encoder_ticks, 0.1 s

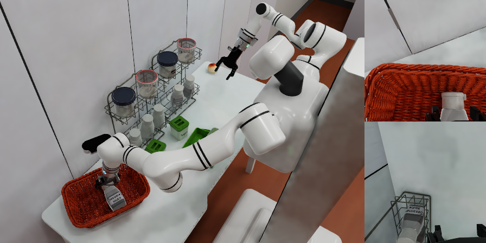R joints 23 79 -78 -61 81 91 74, 378 -322 179, 25 50 -83, -96 1 -28, 61. L joints -32 -75 118 58 -69 -56 14, 446 399 85, 33 -1 -94, -34 -94 -11, 56. Camera -144 757 1102, 39 -56 -73, -82 -58 1
2305,2949,1165,1350,2968,3078,2891,61,1684,1191,3395,2708,1261,1411,2202,56

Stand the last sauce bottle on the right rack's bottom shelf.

2305,2949,1165,1350,2968,3078,2891,62,1629,1127,3423,2608,1292,1433,2218,58
